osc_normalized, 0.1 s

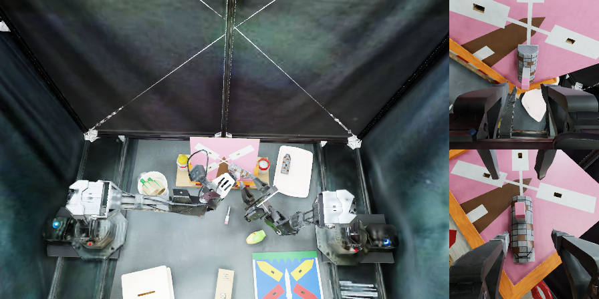R 189 -88 140, 77 62 13, 34 -58 74, 49. L 171 -26 181, 66 -39 -64, 37 -57 74, 37. Camera -217 18 1244, 43 -2 -90, 2 -100 3

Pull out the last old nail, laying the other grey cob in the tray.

[0.000, -0.001, 0.002, 0.000, 0.000, 0.000, -0.44, 0.000, 0.000, 0.000, 0.000, 0.000, 0.000, -0.11]
